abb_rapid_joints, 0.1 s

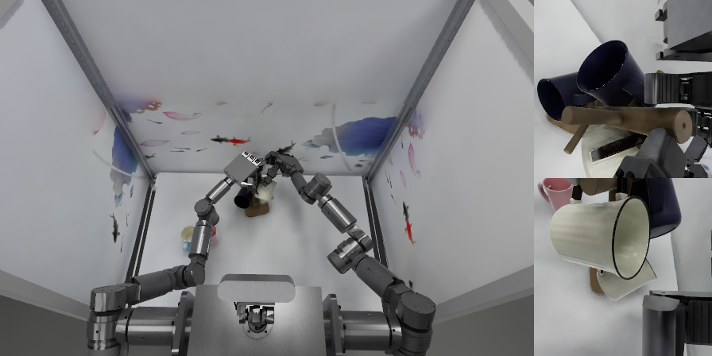R joints -40 112 -124 36 146 25 79, 667 -28 246, -23 61 -76, -87 22 44, 124, tips -60 -22 152, -103 -169 146, -78 -190 142, -6 -90 64. L joints -116 -114 -103 61 -76 -40 -70, 631 41 287, 6 -23 -97, 96 -24 11, 0, tips -60 104 100, -60 124 119, -24 110 103, -11 105 32. Camera -106 -17 1418, 54 0 -84, 2 -100 1
T_ROB_R: MoveAbsJ [-39.6,111.9,-123.8,36.1,146.0,24.9,78.7], vmax, fine, tool0;
T_ROB_R: g_MoveTo 124.0;
T_ROB_R: Set_thumb [-60.4,-22.1,152.4];
T_ROB_R: Set_index [-102.7,-169.3,146.1];
T_ROB_R: Set_middle [-78.3,-189.8,142.2];
T_ROB_R: Set_ring [-5.6,-90.1,64.3];
T_ROB_L: MoveAbsJ [-116.4,-113.7,-102.7,61.1,-76.1,-39.7,-70.2], vmax, fine, tool0;
T_ROB_L: g_MoveTo 0.0;
T_ROB_L: Set_thumb [-60.5,104.4,100.0];
T_ROB_L: Set_index [-60.1,124.3,119.4];
T_ROB_L: Set_middle [-24.3,110.0,103.4];
T_ROB_L: Set_ring [-11.0,104.9,32.4];

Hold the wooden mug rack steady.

T_ROB_R: MoveAbsJ [-39.5,112.0,-123.7,35.8,145.7,24.7,78.8], vmax, fine, tool0;
T_ROB_R: Set_index [-103.0,-169.7,146.0];
T_ROB_R: Set_middle [-78.6,-190.2,142.1];
T_ROB_R: Set_ring [-5.6,-90.0,63.8];
T_ROB_L: Set_index [-60.2,124.5,119.5];
T_ROB_L: Set_middle [-24.2,109.9,103.3];
T_ROB_L: Set_ring [-11.1,104.9,32.3];
